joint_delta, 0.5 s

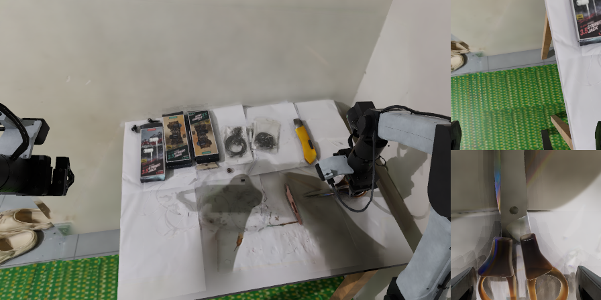R joints -3 109 71 -50 0 -99, 341 -330 27, 2 0 -100, 99 11 2, 72. L joints 13 69 75 -67 7 17, 277 356 246, 50 0 -87, -8 -100 -4, 97. Camera -75 41 742, 61 -6 -79, -9 -100 0

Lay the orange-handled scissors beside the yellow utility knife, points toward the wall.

R499511486508499504501 L500500500500500500501
